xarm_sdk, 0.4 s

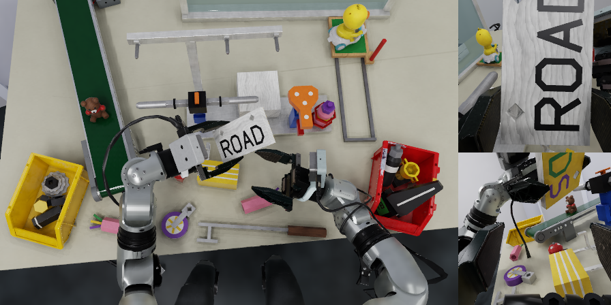R 303 -45 139, 24 91 33, 94 -13 -33, 76. L 347 7 181, 37 -92 -14, -92 -34 -21, 62. Camera 138 14 821, 28 0 -96, -2 -100 0
right.set_servo_cartesian([303.0, -44.9, 139.0, -44.9, -62.5, -56.4])
right.set_gripper_position(788)
left.set_servo_cartesian([346.8, 7.1, 180.7, -123.9, -75.6, -125.2])
left.set_gripper_position(645)

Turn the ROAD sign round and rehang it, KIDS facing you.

right.set_servo_cartesian([294.8, -32.0, 159.0, -39.5, -50.0, -52.0])
right.set_gripper_position(791)
left.set_servo_cartesian([300.8, 10.6, 149.3, 71.6, -73.9, 29.1])
left.set_gripper_position(531)
